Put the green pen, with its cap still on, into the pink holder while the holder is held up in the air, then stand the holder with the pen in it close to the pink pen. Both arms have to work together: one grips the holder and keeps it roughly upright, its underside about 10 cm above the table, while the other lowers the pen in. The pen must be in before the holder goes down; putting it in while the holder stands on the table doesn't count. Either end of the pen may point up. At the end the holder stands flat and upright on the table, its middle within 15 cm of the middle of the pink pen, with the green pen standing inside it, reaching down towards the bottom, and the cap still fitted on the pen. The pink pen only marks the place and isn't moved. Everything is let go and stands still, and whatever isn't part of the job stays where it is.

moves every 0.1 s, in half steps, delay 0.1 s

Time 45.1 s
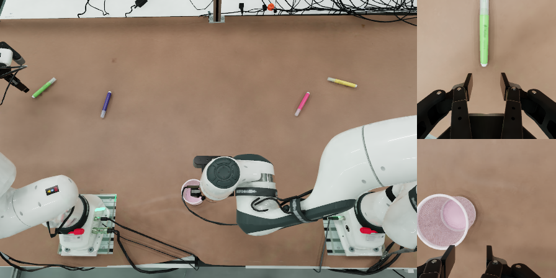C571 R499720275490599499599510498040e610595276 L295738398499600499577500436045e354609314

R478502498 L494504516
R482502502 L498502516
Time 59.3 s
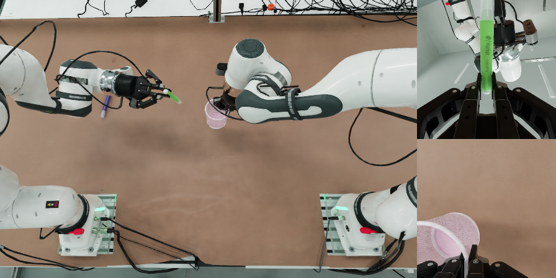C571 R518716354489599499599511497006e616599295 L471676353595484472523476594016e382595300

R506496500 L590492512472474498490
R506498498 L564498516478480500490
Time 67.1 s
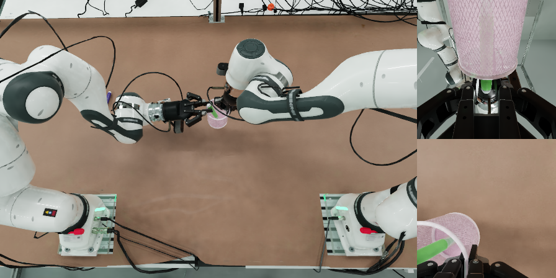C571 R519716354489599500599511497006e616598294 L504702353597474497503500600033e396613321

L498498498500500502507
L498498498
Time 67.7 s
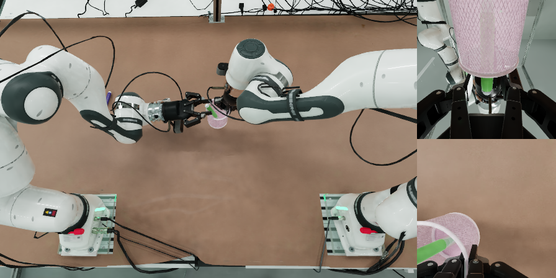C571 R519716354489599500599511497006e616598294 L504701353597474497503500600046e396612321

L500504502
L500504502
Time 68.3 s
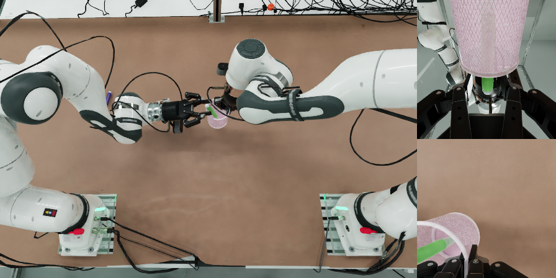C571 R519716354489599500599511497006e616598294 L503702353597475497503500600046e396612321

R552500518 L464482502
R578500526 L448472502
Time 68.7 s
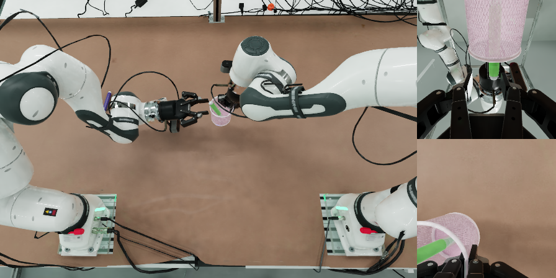C571 R526717358490600501599510495006e618598294 L498701354597476498502499600046e393610319

R594492518 L430454498
R596492516 L426452496
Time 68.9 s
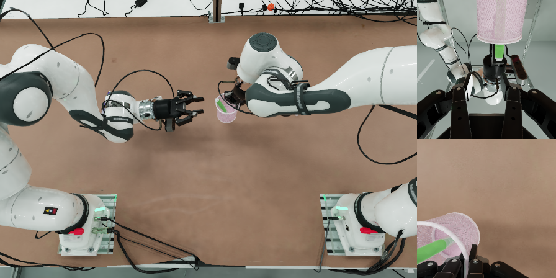C571 R530717360491600501599509495006e620597294 L495699354597476498502499600046e392608317

R600492518 L420448498
R602494518 L416446496
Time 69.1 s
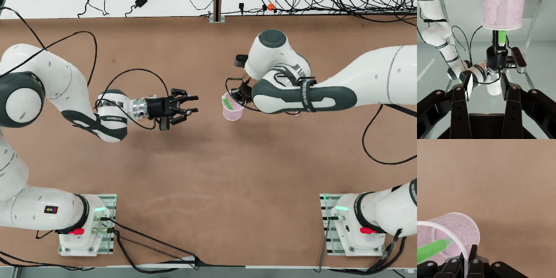C571 R538717364491600500599509496006e622595292 L488696354597476498502499600046e389605314

R600496516 L418446496
R598502516 L422448496
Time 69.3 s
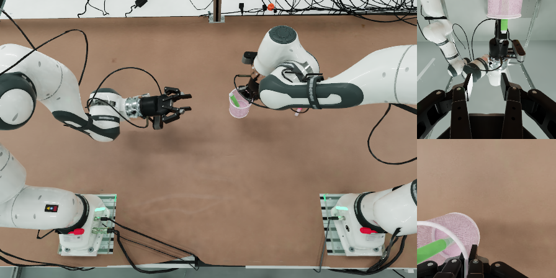C571 R543717366491600500599509496006e624594291 L484694354597476498502499600046e387603312

R598506516 L428452496
R594508514 L434454496
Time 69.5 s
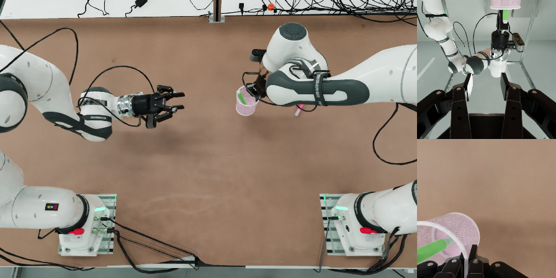C571 R552718369491600500599509496006e626593290 L476690354597476498502499600046e384600308

R592512516500496504494 L448462496
R592516516500496506493 L462468496
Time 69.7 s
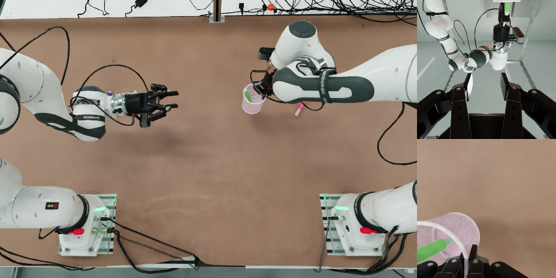C571 R559719371491600500600509496006e627593289 L472688354597477498502499600046e383598306

R590516516500498506493 L472474496
R592518516 L482478496498502494500
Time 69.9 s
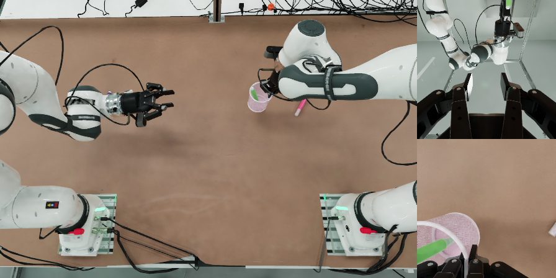C571 R563720373491600501599509496006e628593289 L470687354597477498502499600046e382597304

R592518516 L488482498498502494500
R588518514 L492486498498502494500
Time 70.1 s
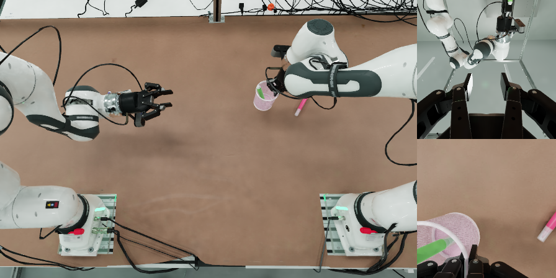C571 R570722376490600501599510496006e630593289 L469686354597476498502499600046e382597303

R586524514 L494488498
R584530514 L494488498
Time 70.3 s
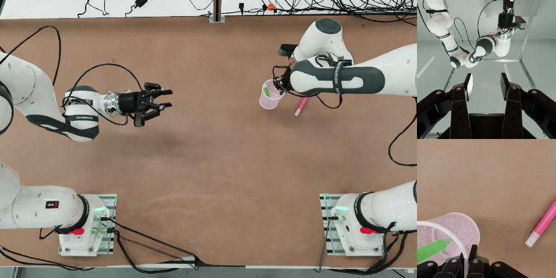C571 R578724379491600501599509496006e631593290 L469686354597476498502499600046e382597303

R572530512 L494488500
R560540510 L494490500
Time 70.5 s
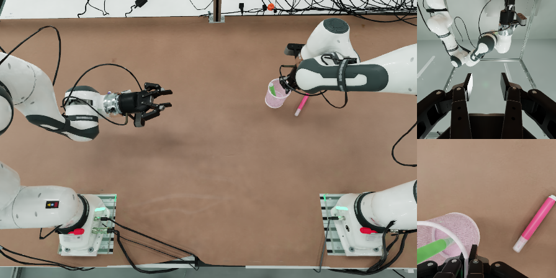C571 R583726380491600501599509496006e632593291 L469685354597475498502499600046e382597303

R544548506498496504493 L496494502
R532552506498496506493
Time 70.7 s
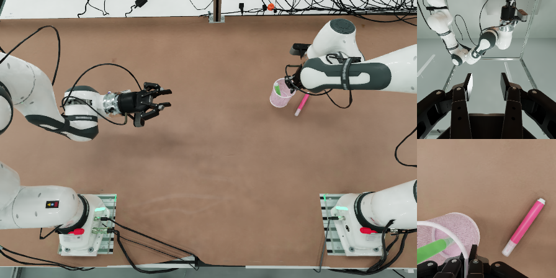C571 R588728381491600501599509496006e633593291 L469685354597474498502500600046e382597303

R522546502496496506493
R514544502498496504493
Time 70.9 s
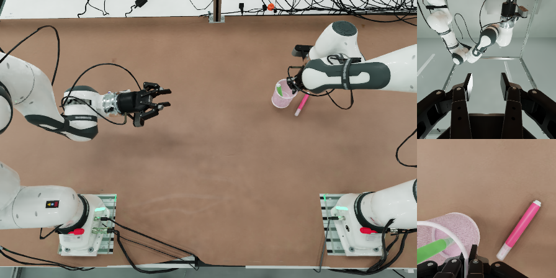C571 R591731382491600501599509496006e633594293 L468684354597474498502500600046e382597303

R510538500
R506534500
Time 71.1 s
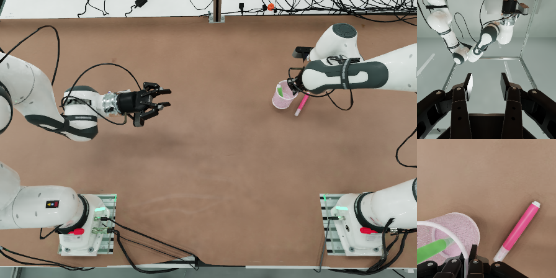C571 R592734382490600501599510496006e633595295 L468684354597474498503500600046e382597303

R506532498
R508530498
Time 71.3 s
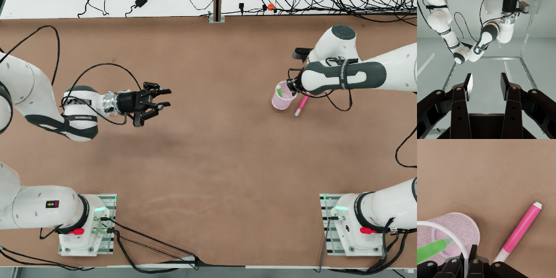C571 R592735382490599501599510496006e633595296 L468684354597474498503500600046e382597303

R508526498
R508526498
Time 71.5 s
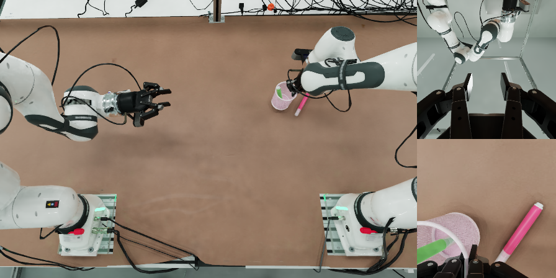C571 R592737382490599501599510495006e633596298 L468684354597474498503500600046e382597303

R508526498
R508524496
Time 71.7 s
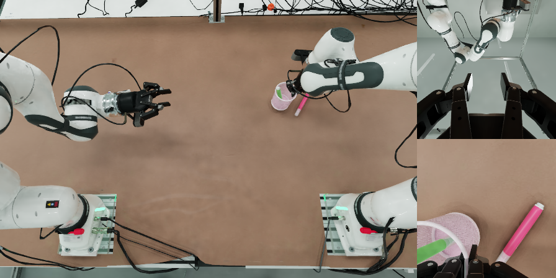C571 R592738382490599501599510495006e633596298 L468684354597474498503500600046e382597303

R508520496
R508516496
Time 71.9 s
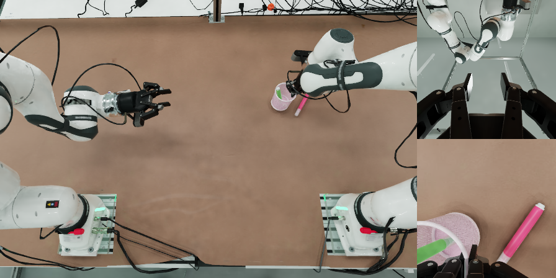C571 R592739382489599501599511495006e633596299 L468684354597474498503500600046e382597303

R508512496
R508510496
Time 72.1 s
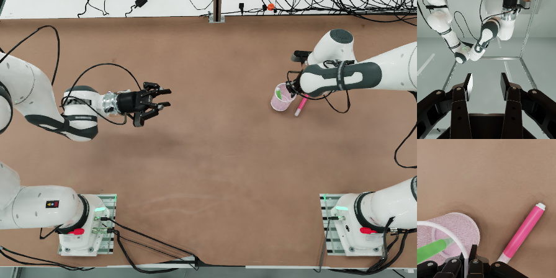C571 R592739382489599501599511495006e633597299 L468684354597474498503500600046e382597303

R506508496
R504506498
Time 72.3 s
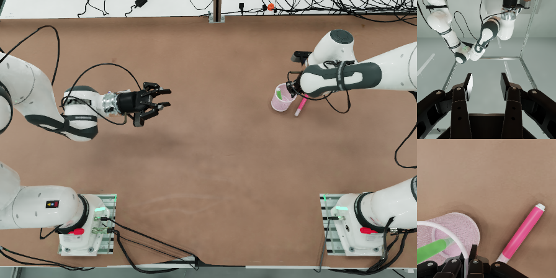C571 R592740382489599501599511497006e633597299 L468684354597474498503500600046e382597303

R502504498
hold
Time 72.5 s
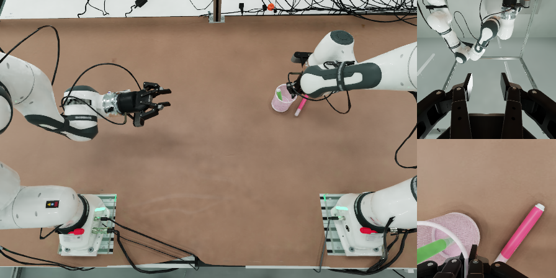C571 R593741382490599500599511498006e633597300 L468684354597474498503500600046e382597303

hold
hold
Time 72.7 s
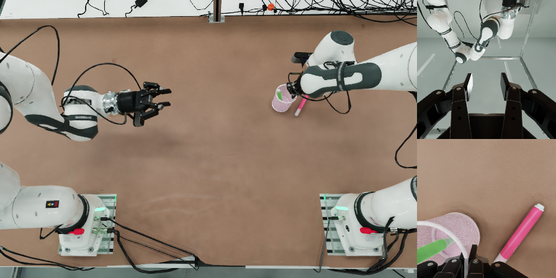C571 R593741382489599500599511498006e633597300 L468684354597474498503500600046e382597303

hold
hold
R496498500498502502523
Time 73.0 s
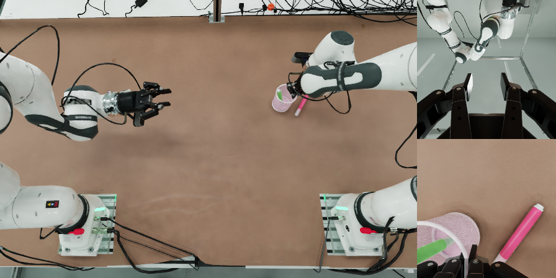C571 R593741382489599500599511498006e633597300 L468684354597474498503500600046e382597303

R496498500498502502523
R496498500498502502523
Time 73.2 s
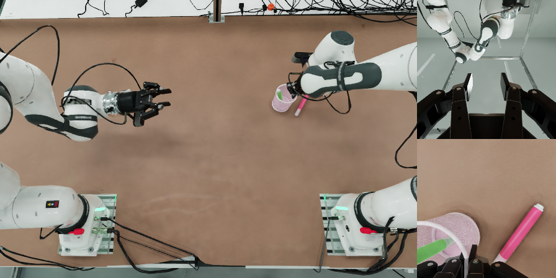C571 R593741382489599500599511497012e633597300 L468684354597474498503500600046e382597303

R496498500500500502511
hold
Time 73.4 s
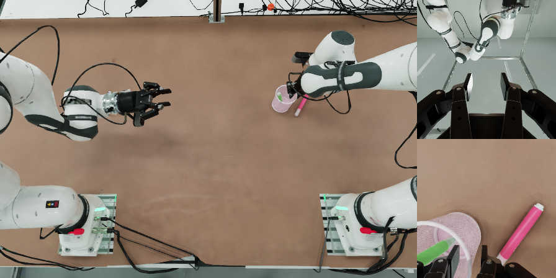C571 R593741382489599500599511497030e633597300 L468684354597474498503500600046e382597303

hold
hold
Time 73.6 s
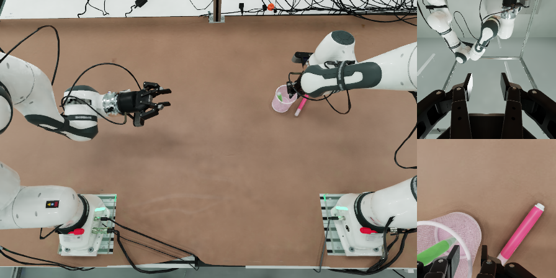C571 R593741382489599500599511497029e633597300 L468684354597474498503500600046e382597303

hold
hold
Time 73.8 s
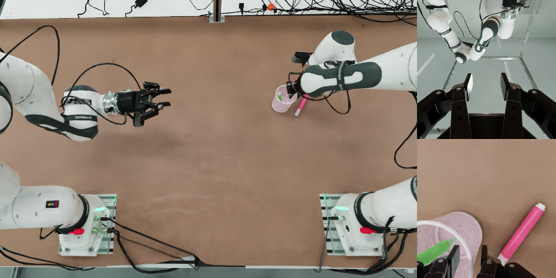C571 R593741382488599500599512497029e633597300 L468684354597474498503500600046e382597304

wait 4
R502490500
R504480500
R506454500
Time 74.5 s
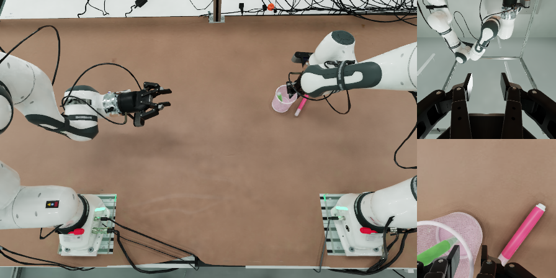C571 R592741382488599500599512497029e634597300 L468684354597474497503500600046e382597304

R510428498
R514398494
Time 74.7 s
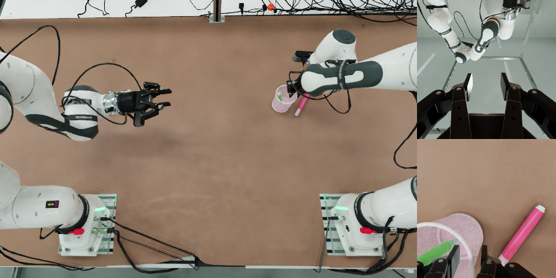C571 R593739383488599501599512497029e634596299 L468684354597474497503500600046e382597304

R516376492
R518374490
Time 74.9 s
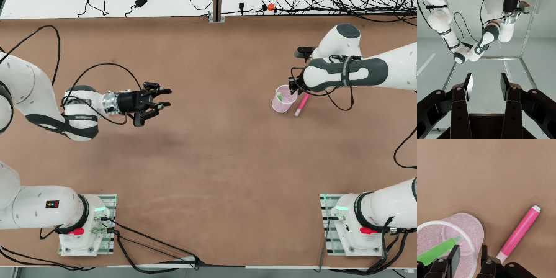C571 R593733383487599501599513497029e634594295 L468684354597474497503500600046e382597304

R518382488
R516412486
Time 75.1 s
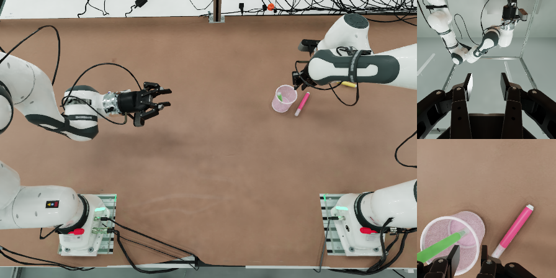C571 R594721384488599501599512497029e635592288 L468684354597474497503500600046e382597304

R512438488
R510466490
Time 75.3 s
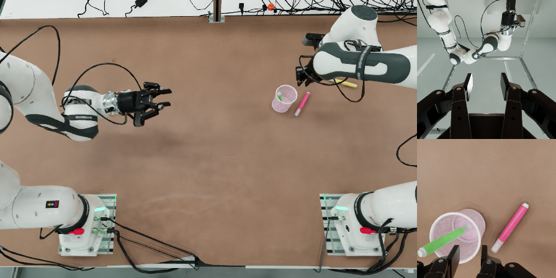C571 R595716383488599502599512497029e635590284 L468684354597474497503500600046e382597304

R508484492
R506492494
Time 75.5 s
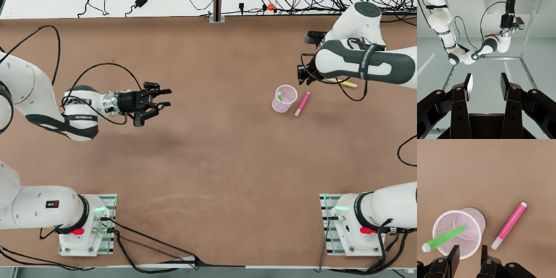C571 R595714383488599502599512498029e635590282 L468684354597474497503500600046e382597304

R506494494
R506494494
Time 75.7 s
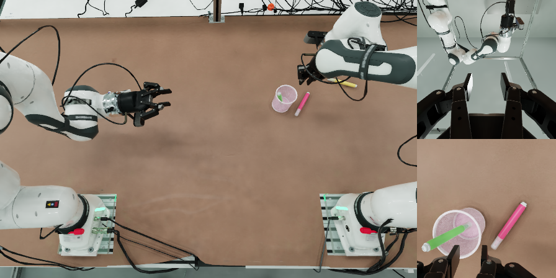C571 R595714383488599502599512498029e635590282 L468684354597474497503500600046e382597304

R506494496
R504494498
